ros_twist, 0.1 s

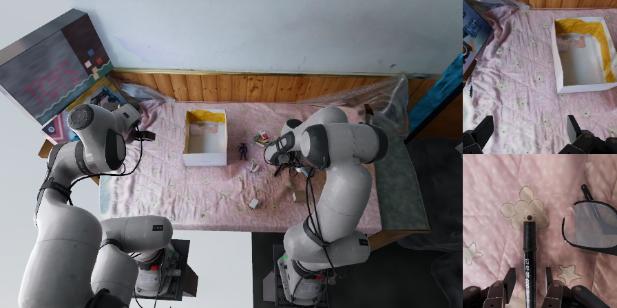R 488 -254 17, 0 -1 -100, -47 -88 0, 40. L 351 356 398, 47 -3 -88, 0 -100 4, 89. Camera -194 -16 1157, 55 2 -84, 5 -100 1

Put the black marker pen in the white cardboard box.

right_twist: {linear: {x: 0.000, y: 0.000, z: 0.000}, angular: {x: 0.00, y: 0.00, z: 0.00}}
right_gripper: {position: 0.037}
left_twist: {linear: {x: 0.000, y: 0.000, z: 0.000}, angular: {x: 0.00, y: 0.00, z: 0.00}}
left_gripper: {position: 0.089}
